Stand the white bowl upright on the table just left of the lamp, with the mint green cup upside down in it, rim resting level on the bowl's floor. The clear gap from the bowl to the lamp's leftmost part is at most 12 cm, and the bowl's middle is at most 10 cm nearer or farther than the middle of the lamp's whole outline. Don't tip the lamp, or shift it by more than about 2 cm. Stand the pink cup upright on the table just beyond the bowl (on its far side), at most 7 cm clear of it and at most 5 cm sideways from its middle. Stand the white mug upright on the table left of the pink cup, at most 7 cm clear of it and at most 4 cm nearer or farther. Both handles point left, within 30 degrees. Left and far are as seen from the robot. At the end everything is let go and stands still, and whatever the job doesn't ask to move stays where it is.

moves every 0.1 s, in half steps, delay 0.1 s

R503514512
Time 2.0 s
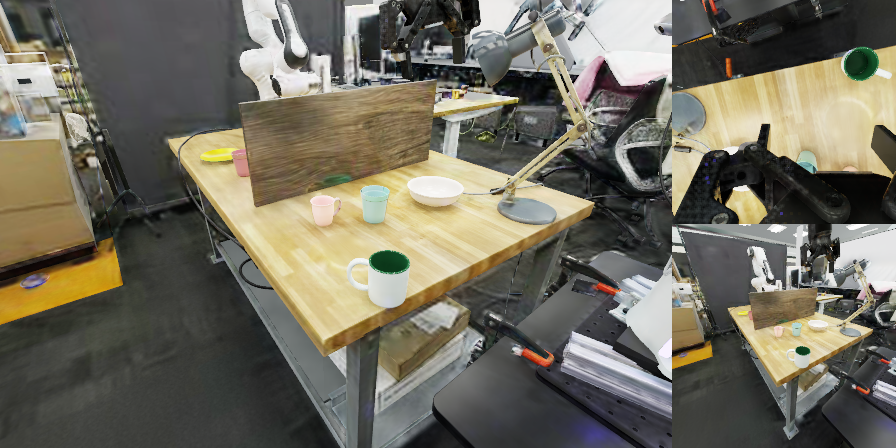C529 R536519394519598499408517465087e616431320

R506526525
R509544541502496500500
R511548549502494500500
R511550547504492499500
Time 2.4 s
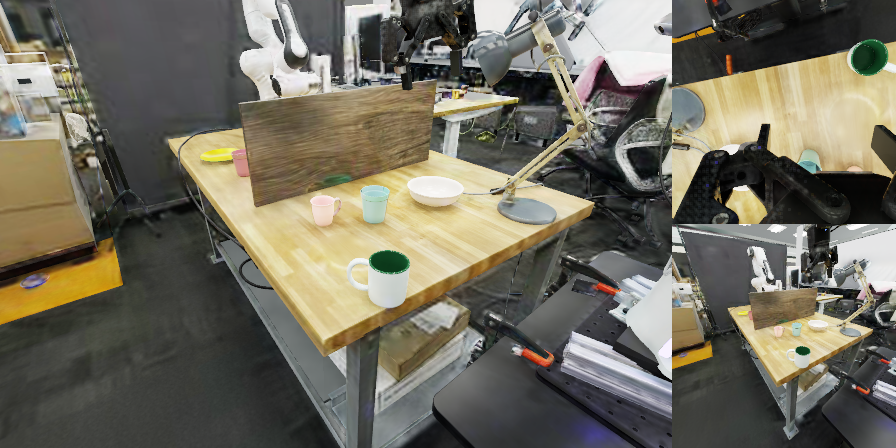C529 R538525399519598500408518464087e615431323

R511548549504492499500
R509548549504492499500
R509548549502492500500
R511548549502492500500
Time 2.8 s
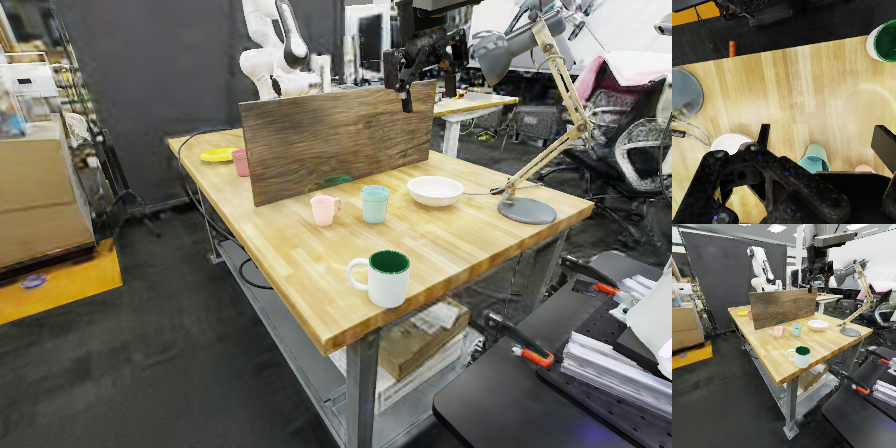C529 R540535408520598503411519459087e611431329

R511550547504492499500
R511550547504492499500
R511550547504492499500
R512548551502494500500
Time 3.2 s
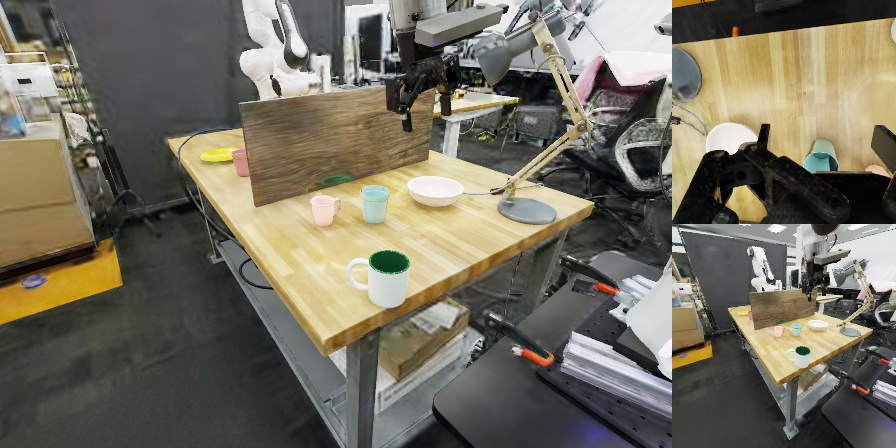C529 R542545418520598506414521454087e607431336

R512548551504492499500
R509548549504492499500
R509548547504492499500
R511548549502492498500
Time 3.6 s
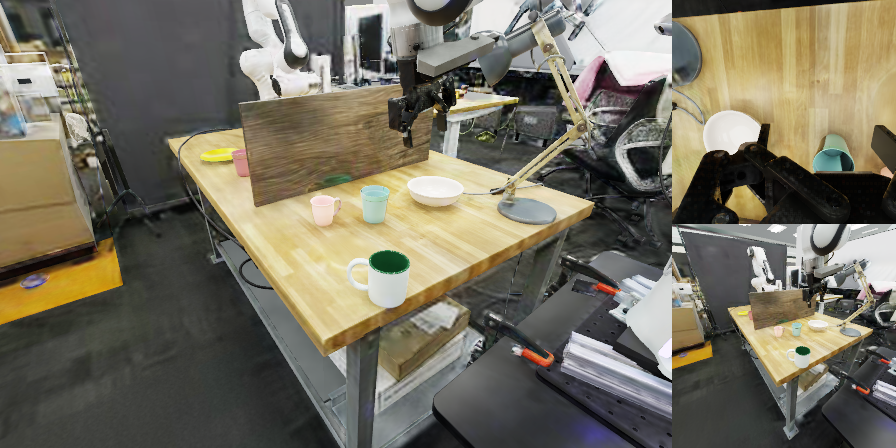C529 R544555427520597509416522450087e603433344

R512548551502492498500
R510548551504494499500
R509548549504492499500
R511548547503492497500
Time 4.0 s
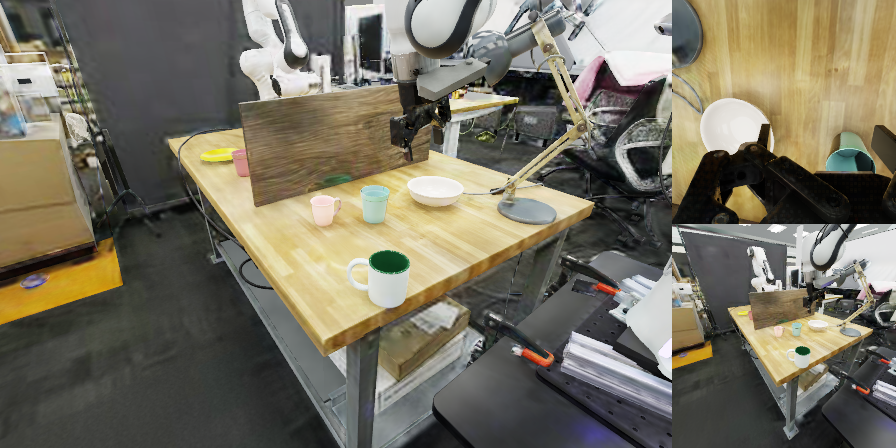C529 R547565437521597512419524446087e599436354

R509548549503492497500
R510548551504494499500
R511550549504494499500
R511548549503492497500
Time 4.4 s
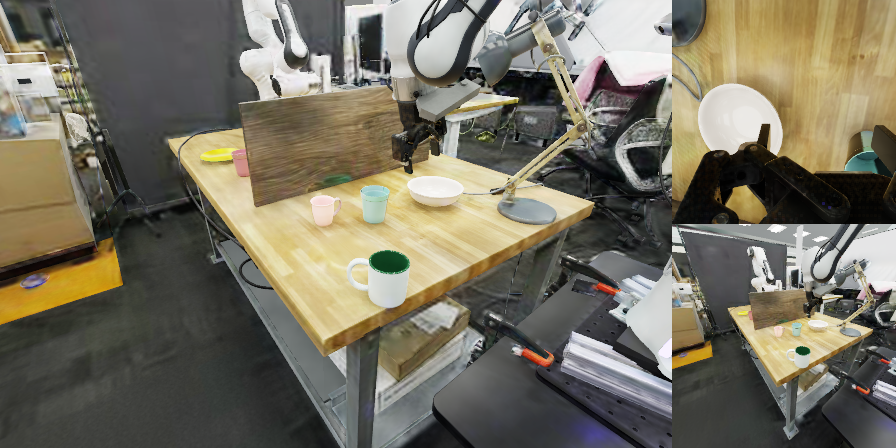C529 R549575446522596515423526442087e596440364

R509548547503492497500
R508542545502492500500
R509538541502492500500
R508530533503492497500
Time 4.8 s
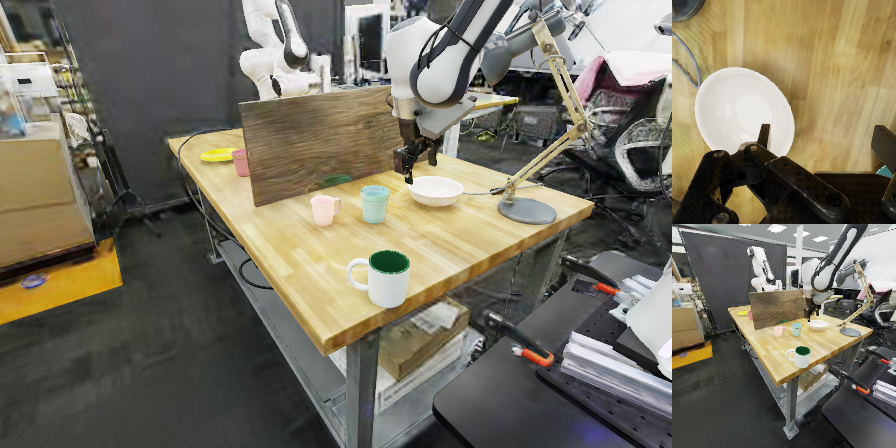C529 R551584455522596517426528438087e593446372

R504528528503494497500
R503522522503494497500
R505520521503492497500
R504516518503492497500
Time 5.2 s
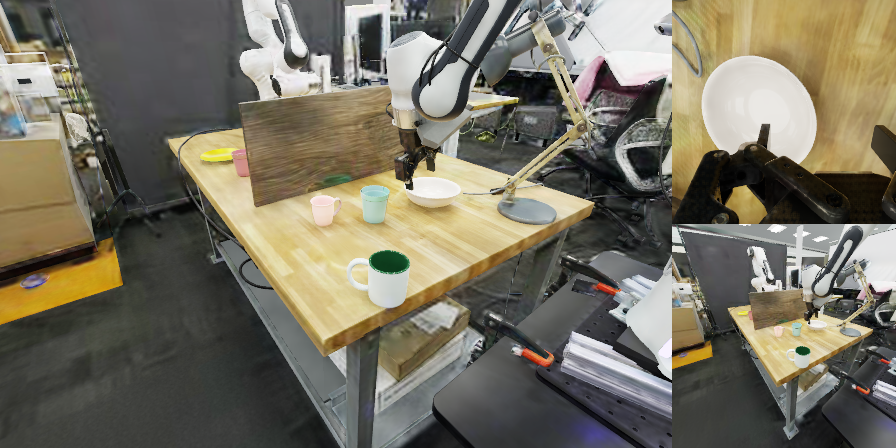C529 R552589460523595520430530436087e591449377

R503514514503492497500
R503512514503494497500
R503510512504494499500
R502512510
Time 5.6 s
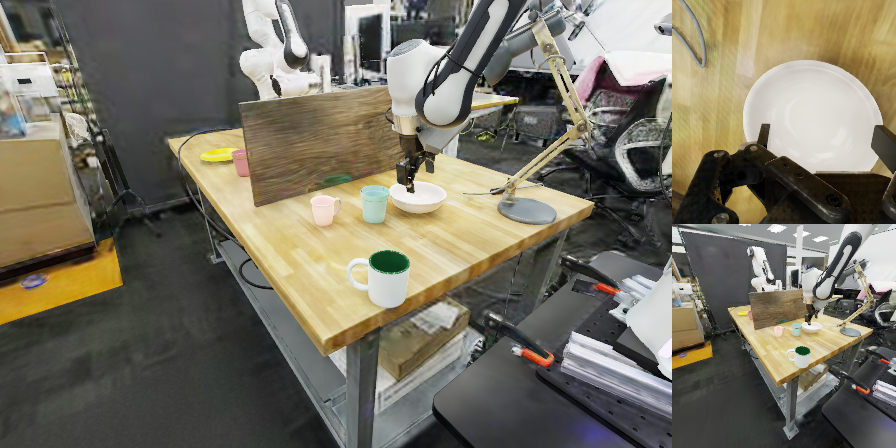C529 R553592462523594523434533432087e590451379

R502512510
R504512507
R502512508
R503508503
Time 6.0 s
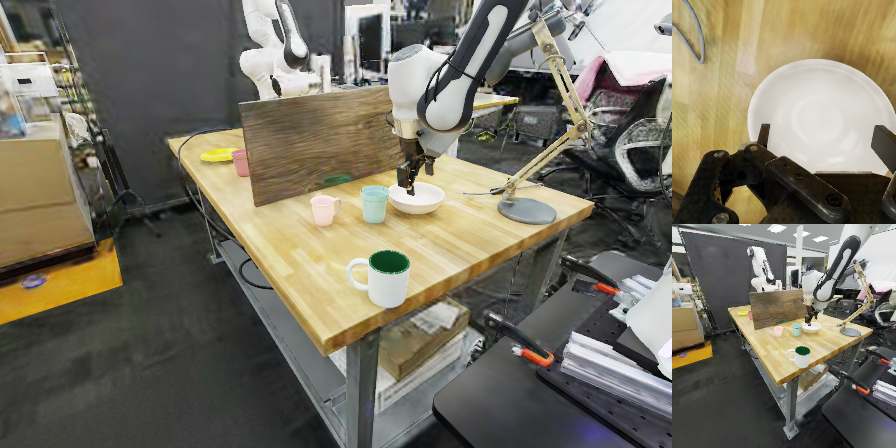C529 R553595464523594524435533432087e589453380

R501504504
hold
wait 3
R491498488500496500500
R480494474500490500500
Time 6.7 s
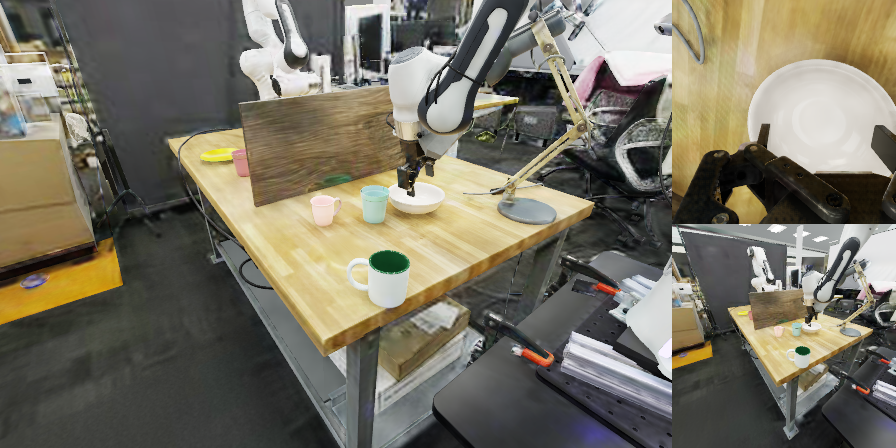C529 R553595464523594525435534431087e589453380

R472490459500486500500
R476488458500486500500
R482490465500486500500
R484494473498486500500
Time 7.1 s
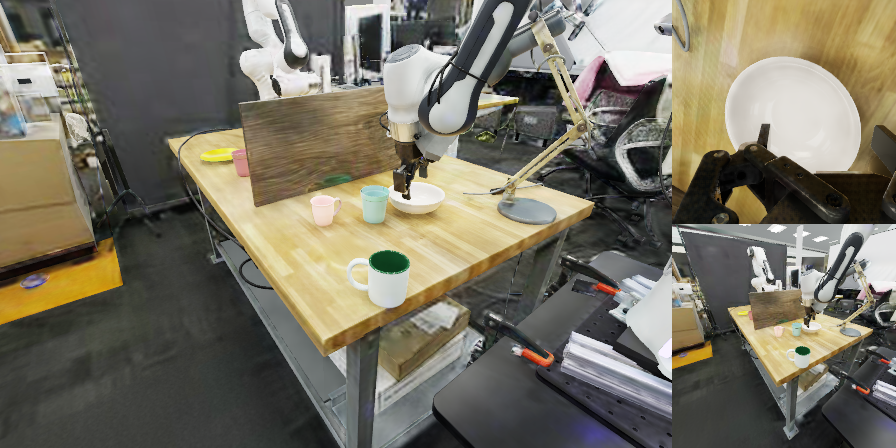C529 R548594457521594527442534426087e589451377

R487494478498484500500
R487494480500484500500
R492496481500484500500
R492496483500486500500
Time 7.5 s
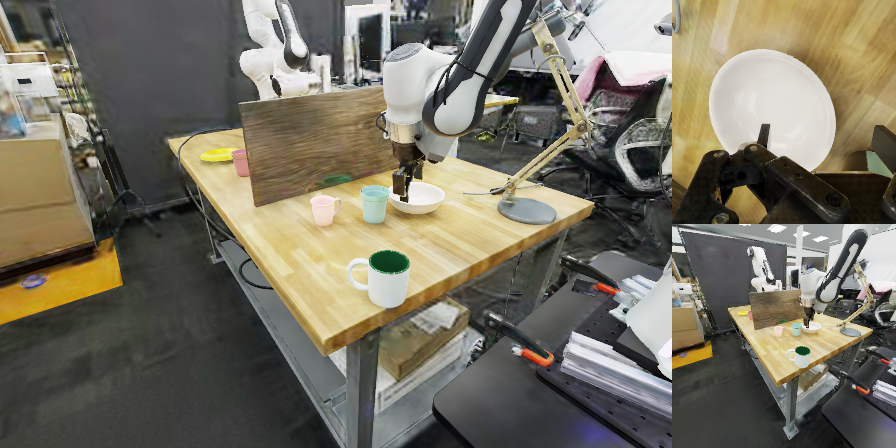C529 R544593453518594528451533419087e589449375

R493496487500486500500
R493498489502484500500
R496502491500486500500
R499506494500490500500
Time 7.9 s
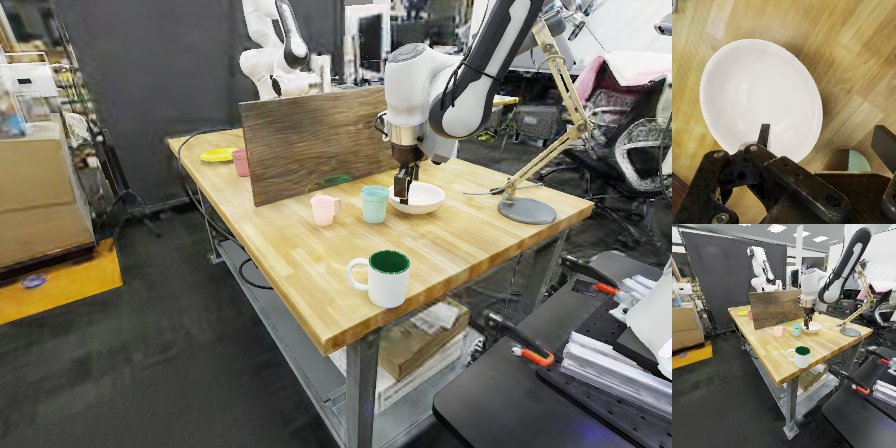C529 R543593450515594530460534415087e589448374

R502508500
R502512502
R500508502
hold
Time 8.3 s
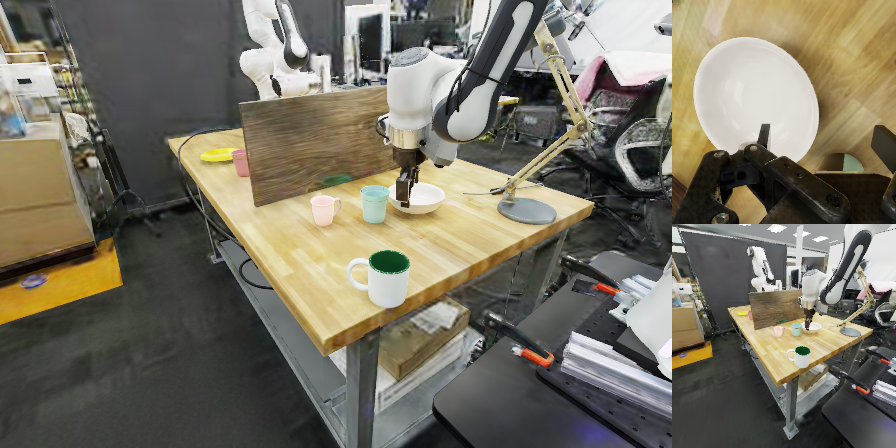C529 R543595450514594531463534413087e589449375

hold
hold
hold
R503516505500502500460
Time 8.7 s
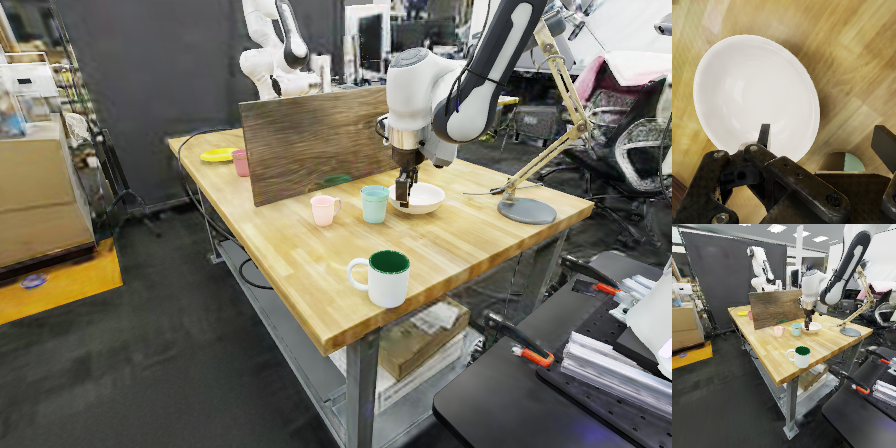C529 R542595450514594531463534413087e589449375

R506528509500500500460
R505536511500500500460
R500528510500500502465
R500516508500500502475
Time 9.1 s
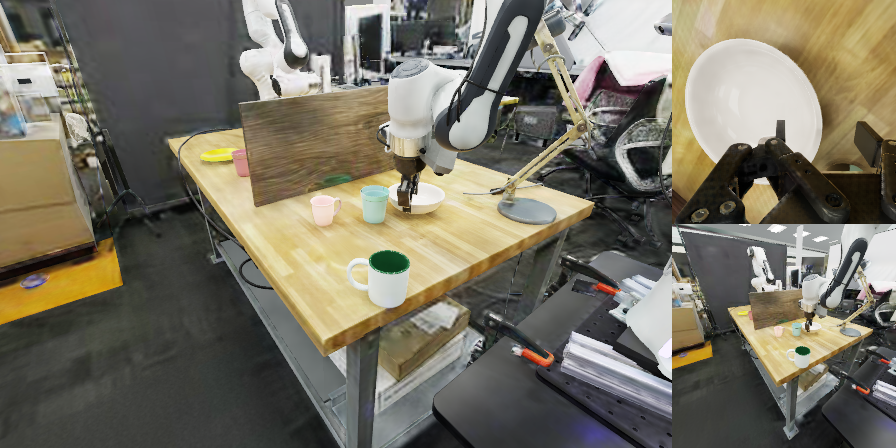C529 R544600451514594530463533413059e587452378

R499514506500500500485
R502516508500500500495
R498516509
R499514506
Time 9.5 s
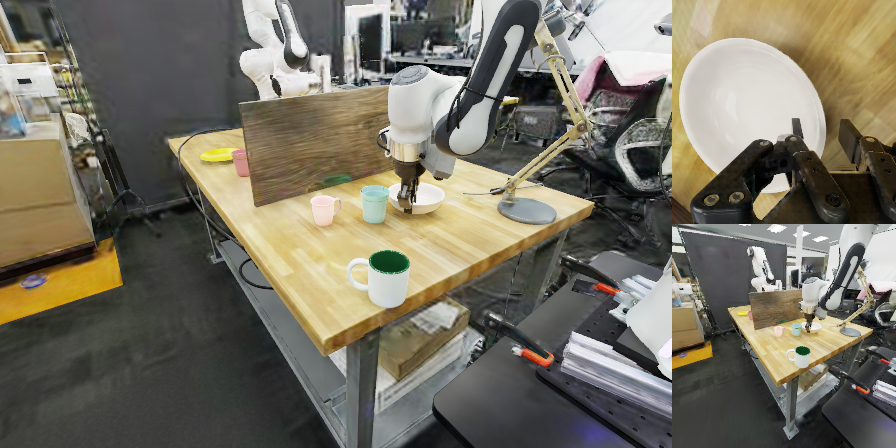C529 R544603452514594530462533414038e586454380

R499512506
R499508504
R498504502
hold
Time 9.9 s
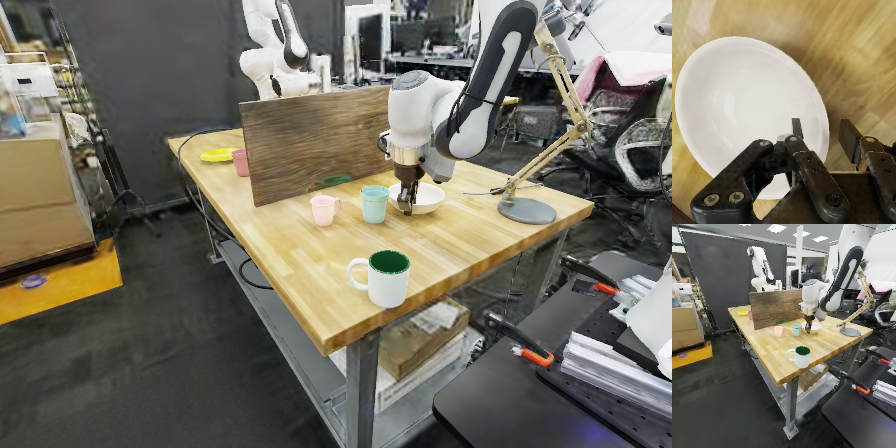C529 R544605453514594530462533414038e585456381

hold
R498500500500500500461
R498500500500500500461
R500500500500500500464
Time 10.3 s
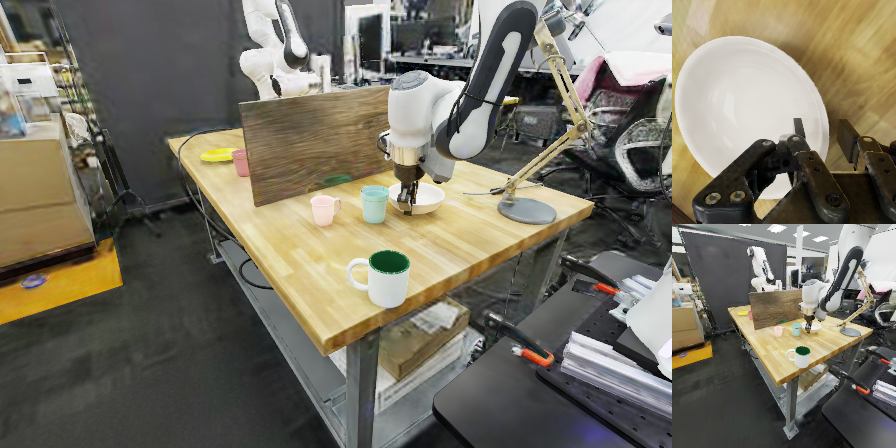C529 R544605453514594531462533414035e585456381

R500500500500500500475
R500498500500500500484
R500498500500500500492
R500482498500500500492
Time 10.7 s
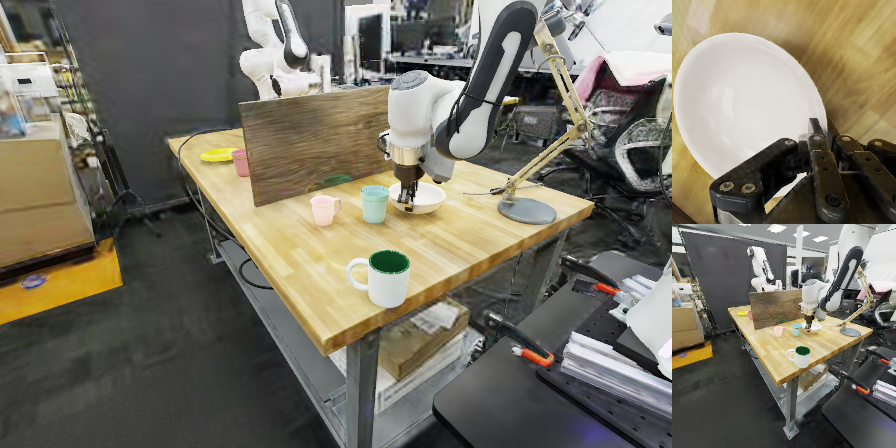C529 R544605453514594531462534414007e585455381

R502464498500500500492
R509460475500506500492
R518470453498514500492
R522488434496524501492
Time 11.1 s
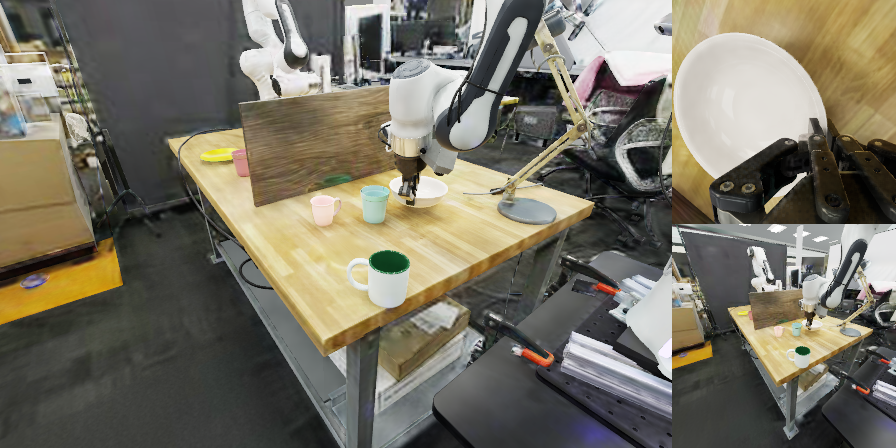C529 R545600452514594531461534414007e587452378

R520490436496530501492
R521492438498532500492
R520496434498532500492
R519498440498532500492
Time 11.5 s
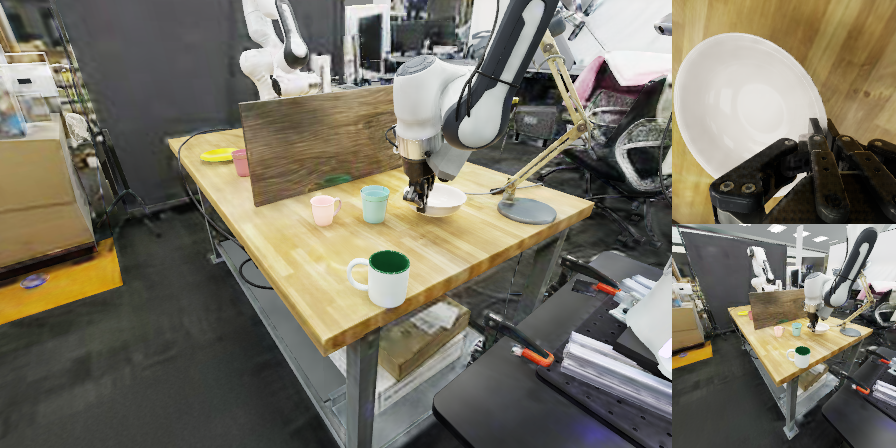C529 R549599437519595524441531425007e589447372

R517496449500532500492
R513496460500532500492
R512498464500532498492
R510500471500532498492
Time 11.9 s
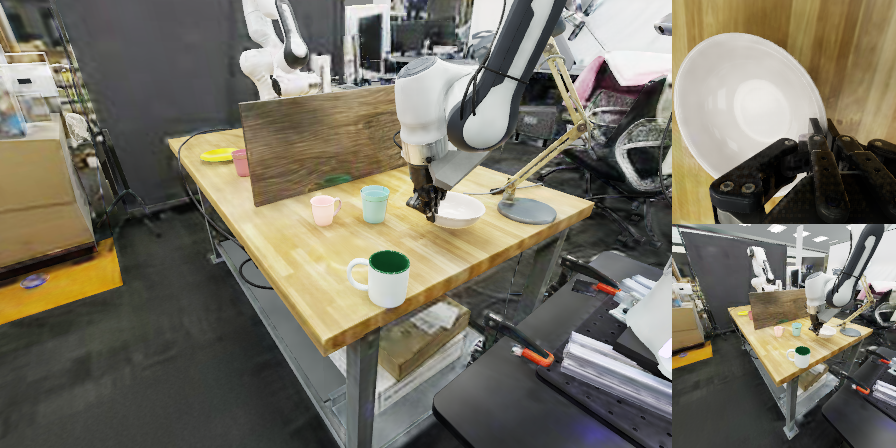C529 R553599427524595519425530441007e589444368

R509500475501532496492
R505500478502532498492
R504500483501532496492
R502502489501528496492
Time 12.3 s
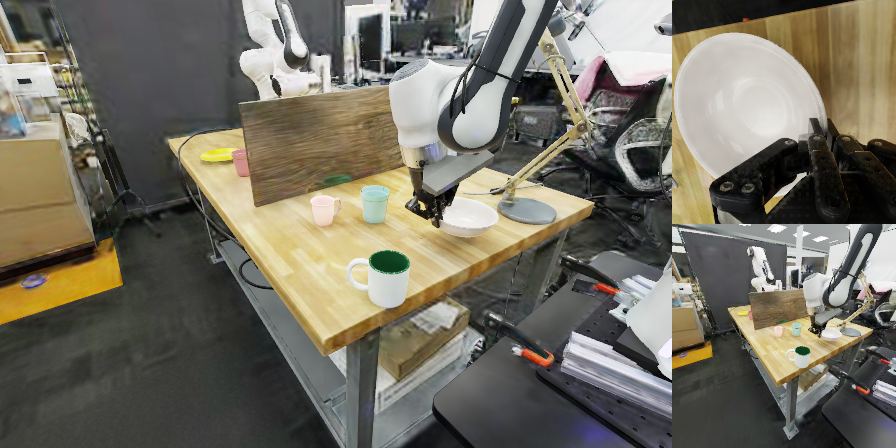C529 R555600423529595513415532459007e588444367

R503506493501522496492
R499512496500512500492
R500512500
R498512502
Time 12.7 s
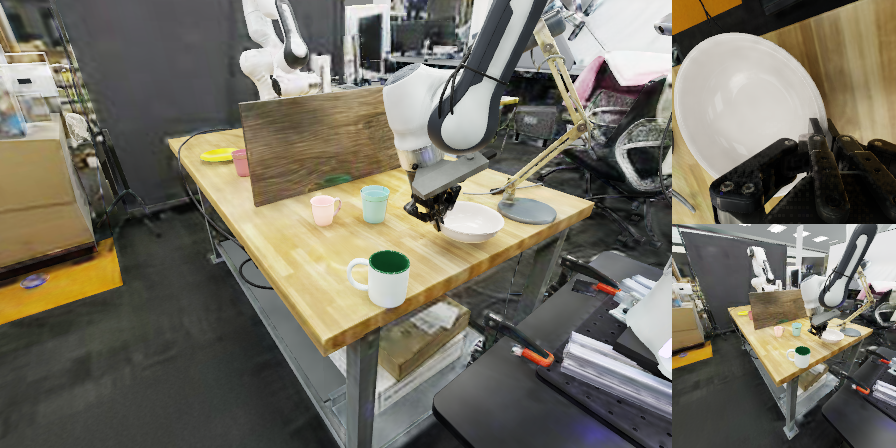C529 R555601421532594509410533473007e586445368

R498512502
R500508502
hold
hold
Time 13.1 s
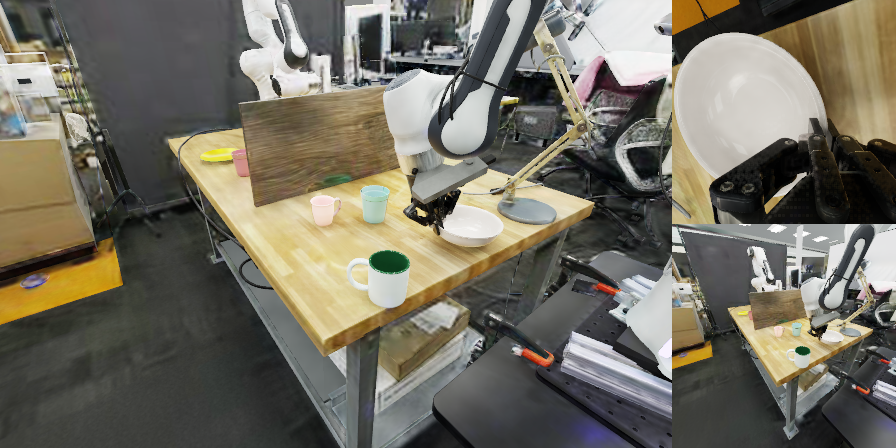C529 R555604421532594509410533473007e585447369

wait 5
R500506500
R500512498
R500516498
R498516502
R499512504
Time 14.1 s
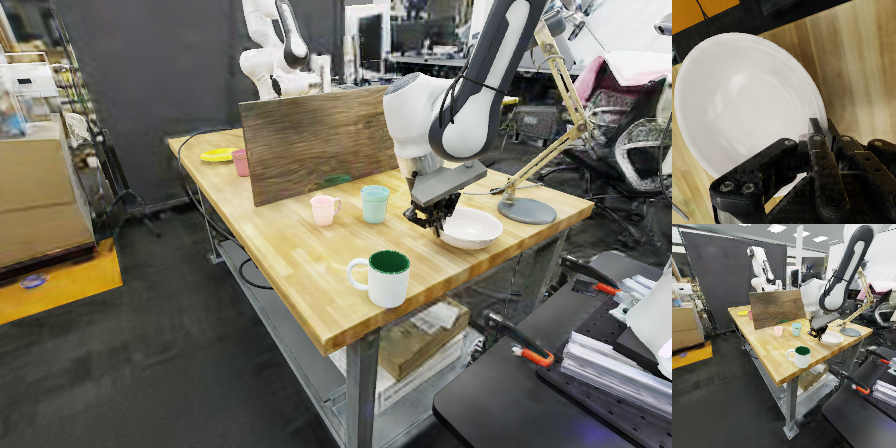C529 R555605421532594509410533473007e584447370

R500500500
R500500500
hold
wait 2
R500500500500500500540
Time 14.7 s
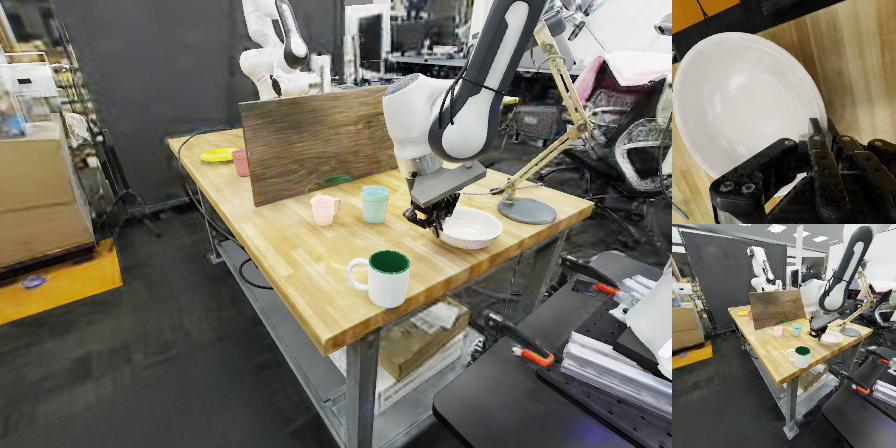C529 R555605421532594509410533473007e584448370

R500500500500500500540
R500500500500500500540
R500500500500500500540
R495484497500500500540
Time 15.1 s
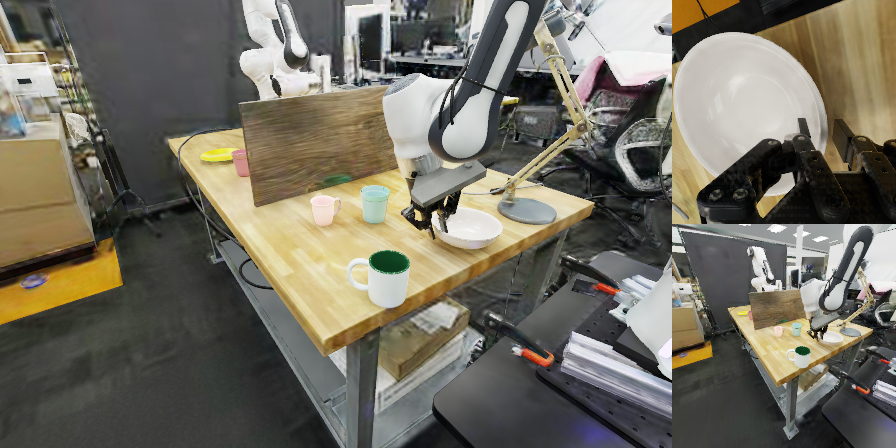C529 R555605421532594509410533473033e585447369

R489466496500500500540
R472452502504502499540
R461452511508504500531
R450466522517508502522
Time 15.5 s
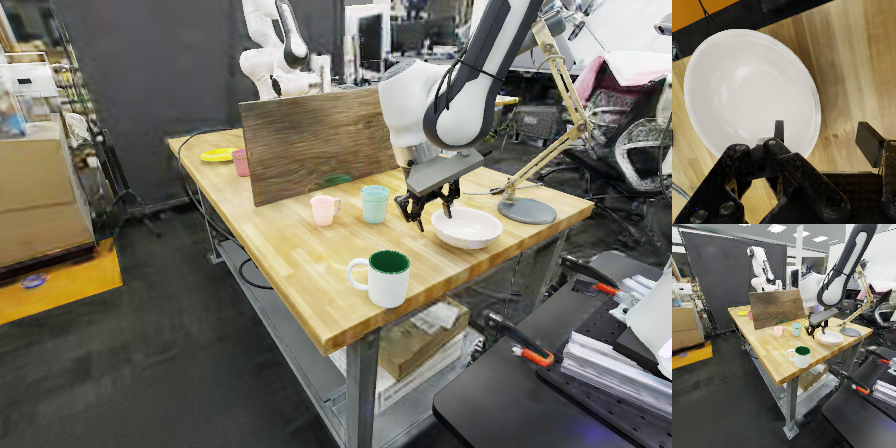C529 R551598422532594511409533475071e586445366

R449474528524510505512
R449478536530510505500
R447480537530510505500
R443482540530510507500
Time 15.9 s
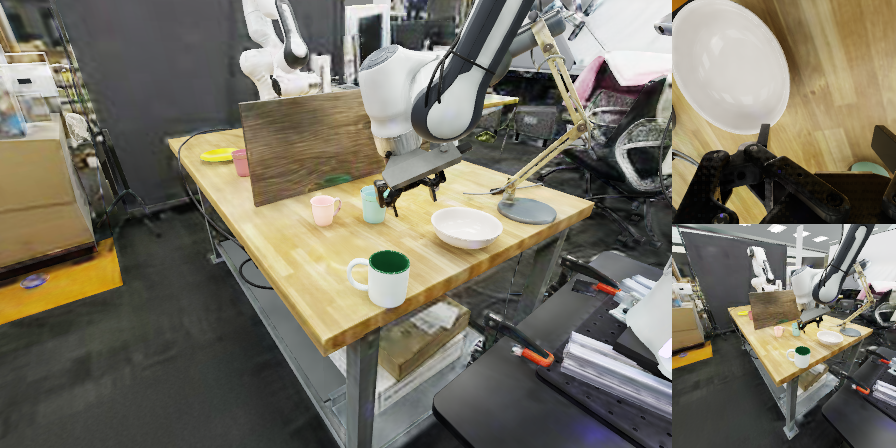C529 R542593426530593523407533485088e584444363

R443486540530510507500
R451488538530510507500
R457488534530510507500
R462490529529510510500
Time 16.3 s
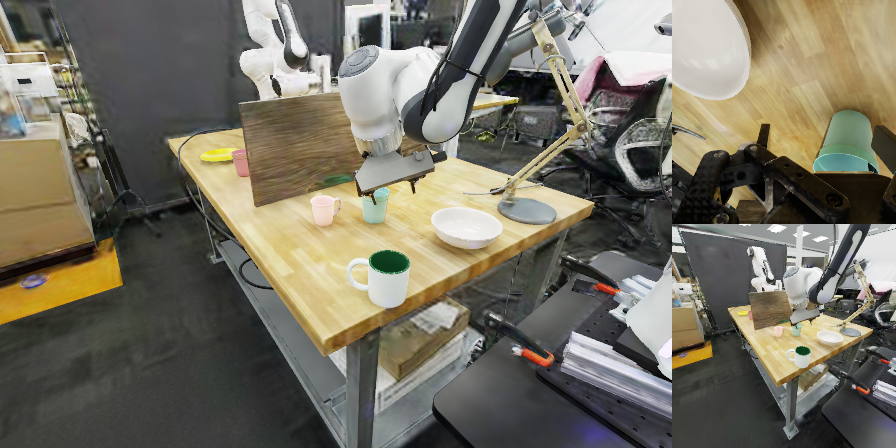C529 R531588434526588540404529499088e579446362

R467492526529510512500
R474496522529510512500
R478496521531508511500
R481498517529508512500
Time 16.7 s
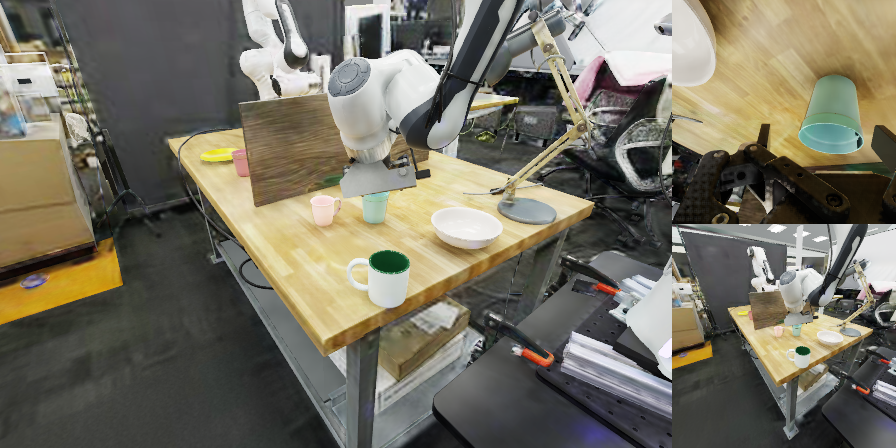C529 R524586439523579557403519513088e575448360

R483498514530508514500
R487498513530508514500
R487498513529506512500
R490502510521504510500
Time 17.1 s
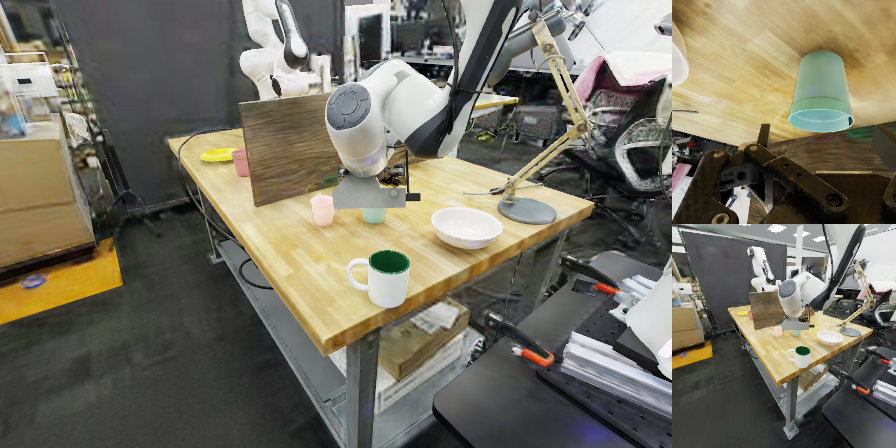C529 R521585442520567571402506521088e570450358

R491504512514502507500
R495508513507500505500
R498512511
R499510504
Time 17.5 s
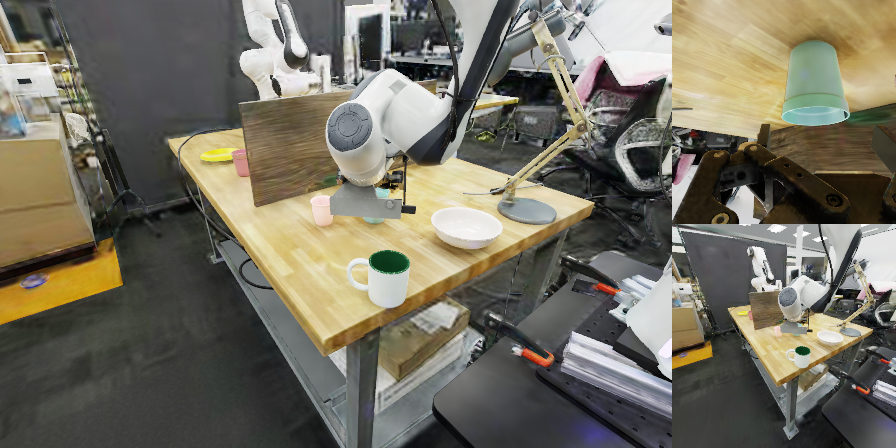C529 R520586444518562576403500523088e568452357

R497504503
R497500503
hold
hold
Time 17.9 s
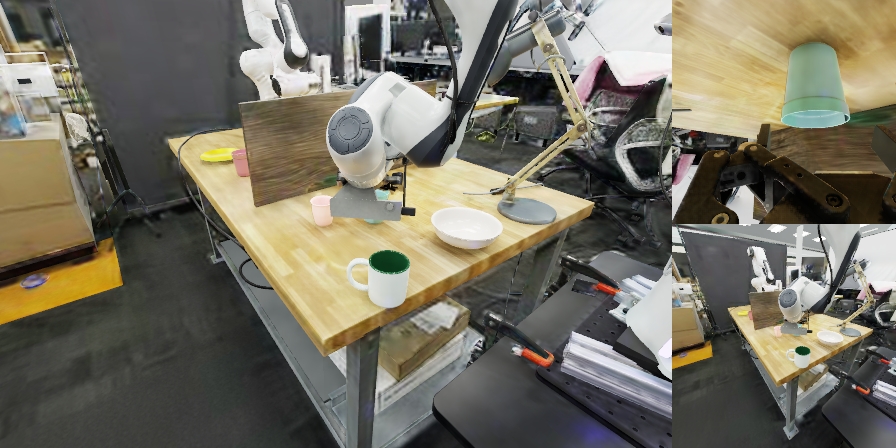C529 R520587444518562577403500523088e567453358

hold
R501526514
R504546526
R502542526
R499530523
R500518516
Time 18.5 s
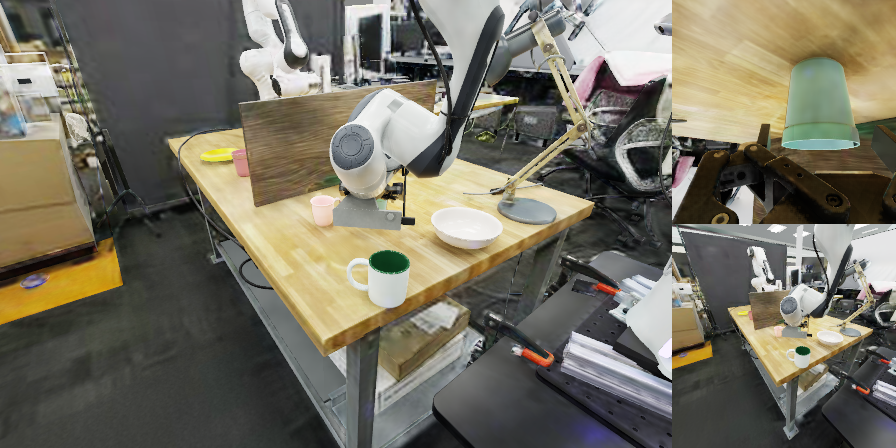C529 R521594448518562577403500523088e563458361

R504528518
R504528518
R498512511
R499508506
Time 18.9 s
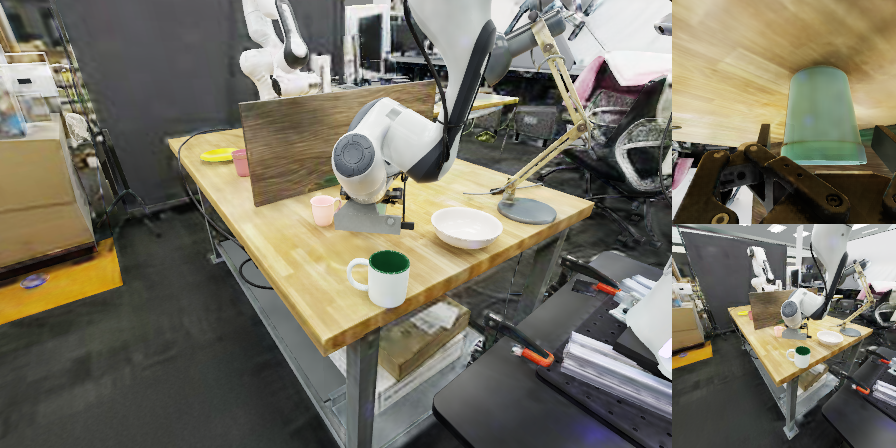C529 R521598451518562577403500523088e561461363

R499510506
R500516510
R501516512
R500512510
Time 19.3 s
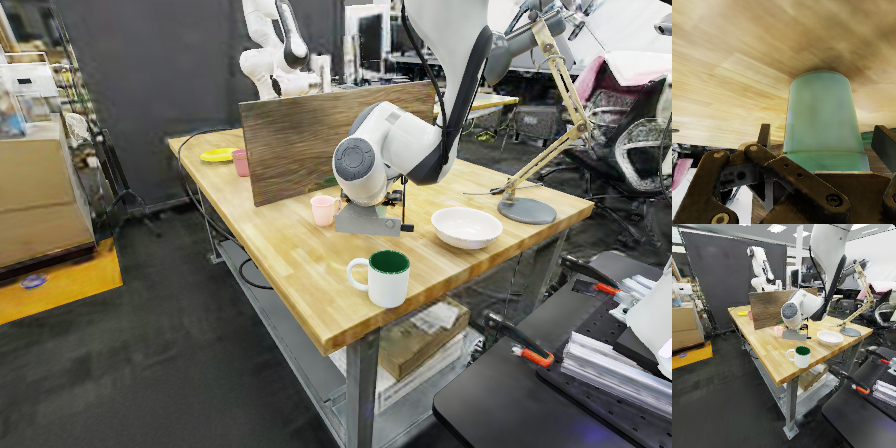C529 R522600452518562577403500523088e560463364

R500510508
R499506504
R498504502
hold
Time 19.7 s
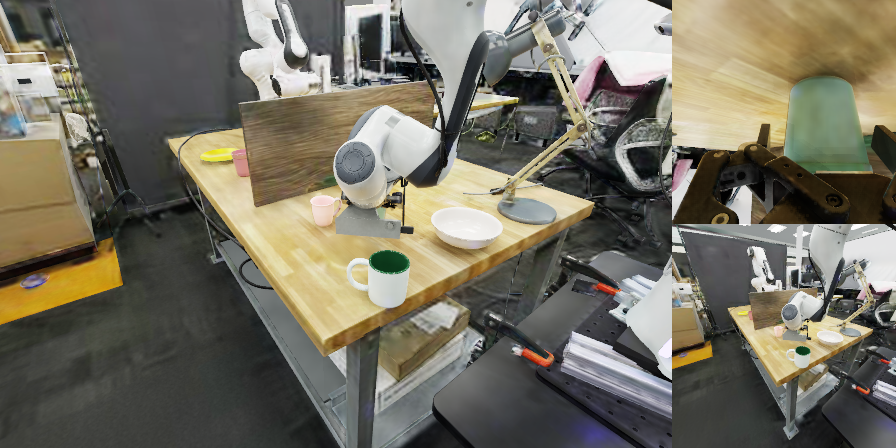C529 R522602454518562577403500523088e559464365

hold
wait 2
R500500500500500500460
R500500500500500500460
R500500500500500500460
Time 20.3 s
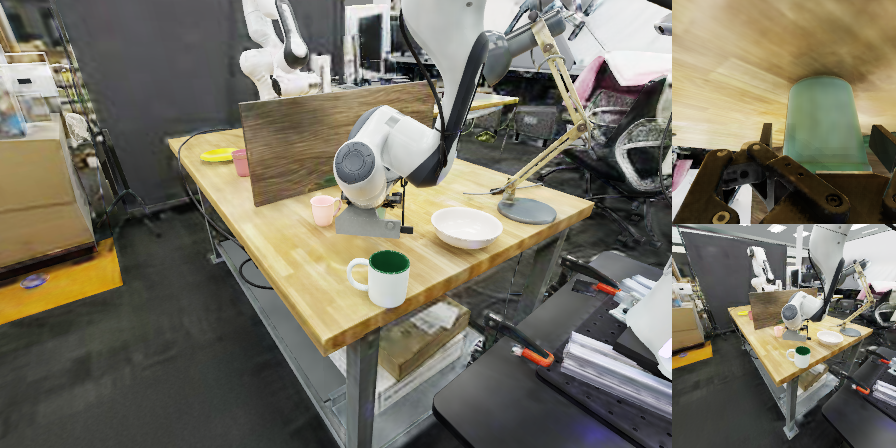C529 R522602454518562577403500523079e559465365

R500498500500502500460
R500480500500502500460
R500462500500500500460
R502452508490500502460
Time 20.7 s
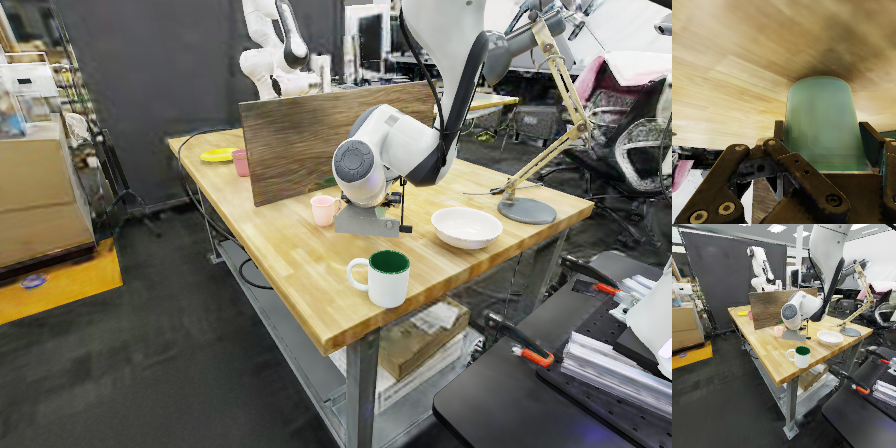C529 R521600454518562577403500523066e561463365

R507454513483502506490
R506468527472502511490
R503476532466502512490
R502488534462502513490
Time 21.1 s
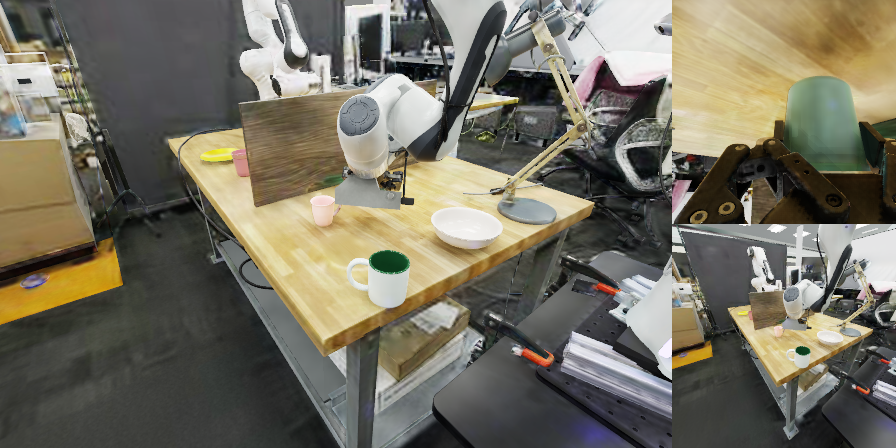C529 R522592458515573567403497524066e569457368

R499490539462502513490
R500500535462502513490
R497504533462502513490
R496512530462502513490
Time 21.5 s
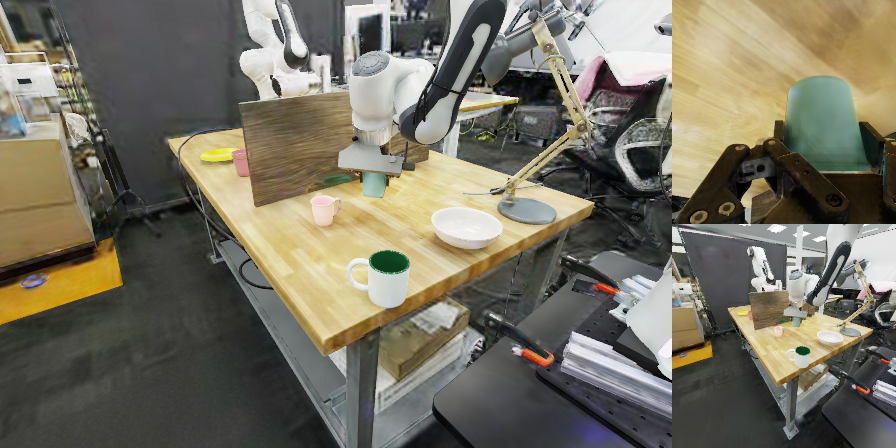C529 R522591466508589546404494527066e578457377

R495516524460502513490
R496516517459502511490
R495516515460502513490
R494518510462504513490
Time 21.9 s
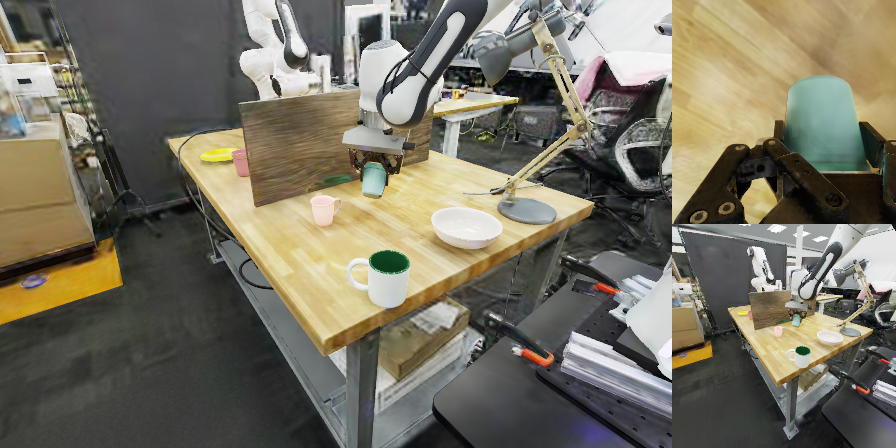C529 R523594471500598520405493531066e587462389

R494518508462502513490
R493514504461502511490
R493510504461502511490
R495510503461502511490
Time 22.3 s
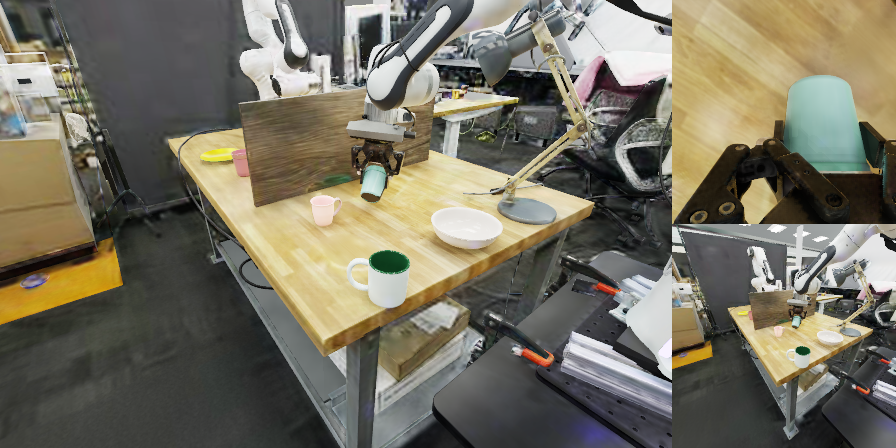C529 R522597473491599493407494536066e594472398

R494510501462502513490
R494510501461502511490
R494506501461502511490
R492506500467500509490
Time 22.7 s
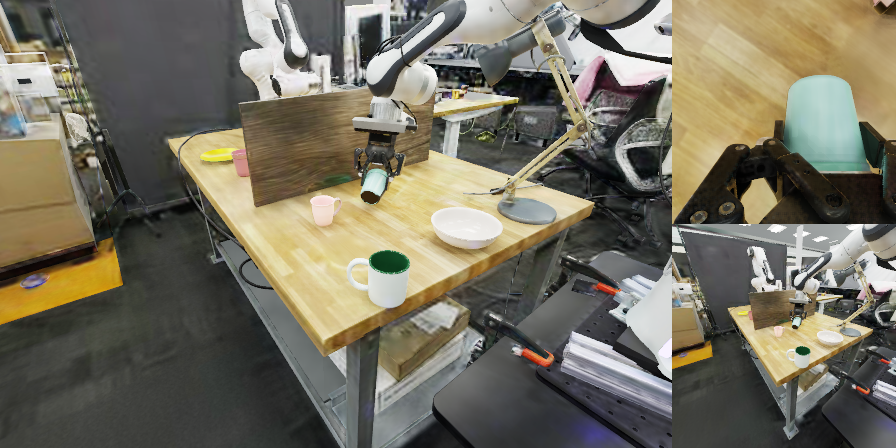C529 R523600473483593467408497539066e596486406

R492506500473500508490
R493508497484500504490
R493508497494500501490
R495510497
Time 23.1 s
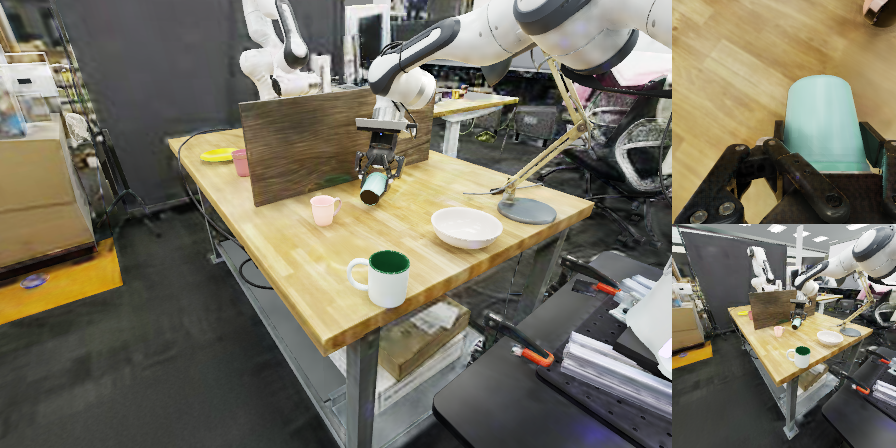C529 R522602474479586453409499541066e594500409

R497512497
R497508497
R495504497
R496500499
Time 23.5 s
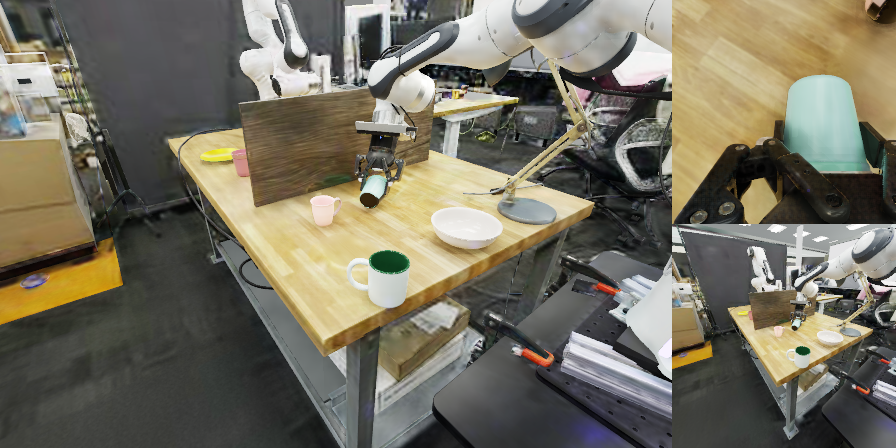C529 R522604473478586453409500541066e594501409

hold
hold
R497500497
hold
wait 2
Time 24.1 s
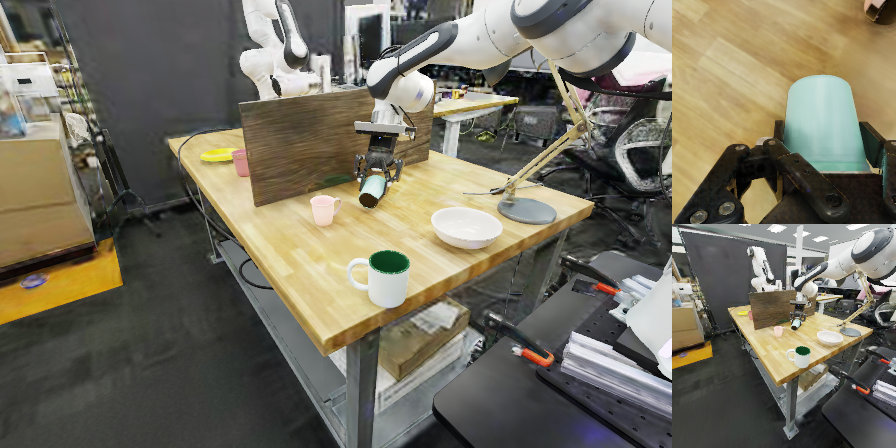C529 R522604473479586453409499540066e593501409

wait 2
R500506500
R500512500
R500516500
R498514500
R500500500
hold
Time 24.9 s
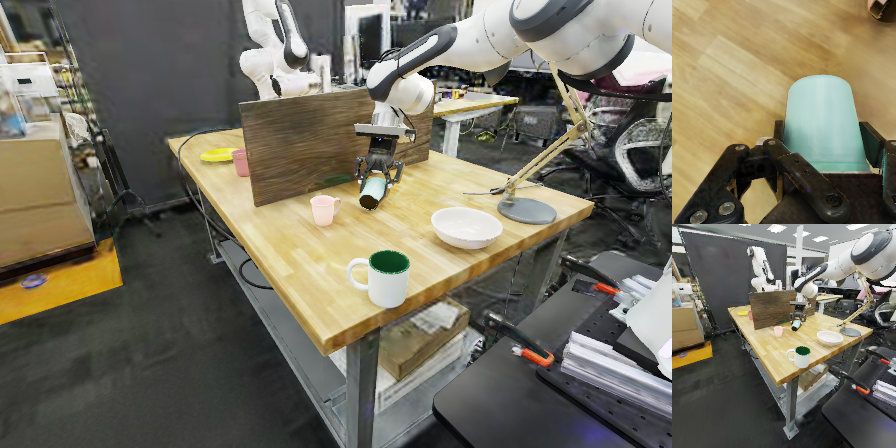C529 R522605473479585453408500540066e593502409

hold
hold
hold
R500500500500500500521
